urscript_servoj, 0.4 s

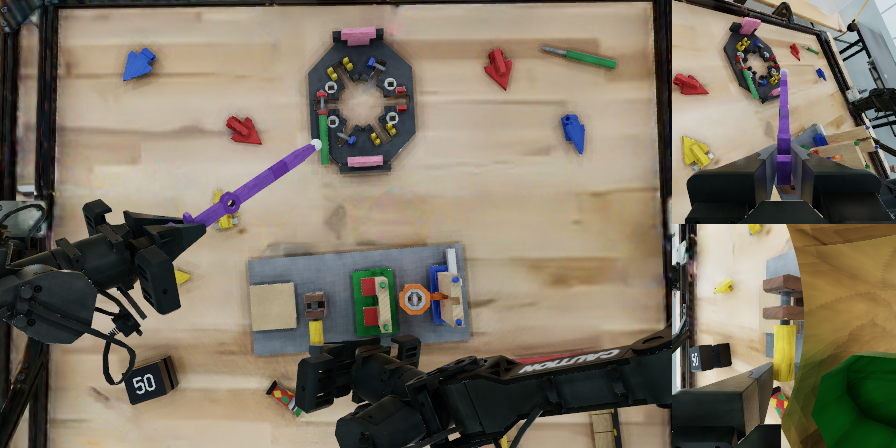R joints 22 119 75 -7 28 -77, -113 40 72, 22 69 -69, 7 -71 -70, 15. L joints -10 50 32 -21 -28 107, 35 175 189, 35 -76 -55, -38 -65 66, 10. Camera 3 -4 870, 5 3 -100, 0 -100 -3
servoj([0.3833, 2.0690, 1.3047, -0.1166, 0.4858, -1.3435]) # right
rq_move(206) # right
servoj([-0.1714, 0.8780, 0.5644, -0.3680, -0.4939, 1.8737]) # left
rq_move(223) # left

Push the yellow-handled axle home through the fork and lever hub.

servoj([0.4025, 2.0798, 1.3219, -0.1306, 0.5006, -1.3258]) # right
rq_move(255) # right
rq_move(255) # left
